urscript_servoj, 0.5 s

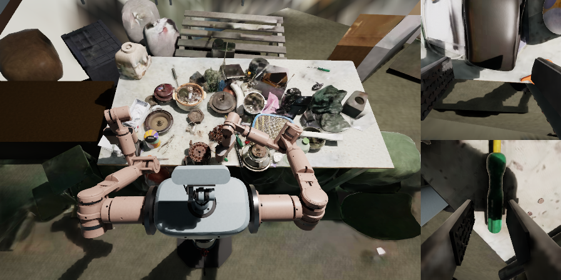R joints -27 87 19 -77 60 100 14, 381 -123 26, -1 -1 -100, 80 -60 0, 32. L joints -128 -106 84 -104 27 138 15, 423 434 101, 1 3 -100, 2 -100 -3, 82. Camera -154 -8 1279, 46 -3 -89, -2 -100 2
servoj([-0.4696, 1.5264, 0.3362, -1.3401, 1.0434, 1.7523, 0.2438]) # right
rq_move(155) # right
servoj([-2.2359, -1.8466, 1.4698, -1.8131, 0.4787, 2.4133, 0.2592]) # left
rq_move(1) # left

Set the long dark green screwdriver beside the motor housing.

servoj([-0.3421, 1.5266, 0.4324, -1.2981, 1.1182, 1.8788, 0.3095]) # right
servoj([-2.2303, -1.8494, 1.4715, -1.8204, 0.4815, 2.4158, 0.2596]) # left
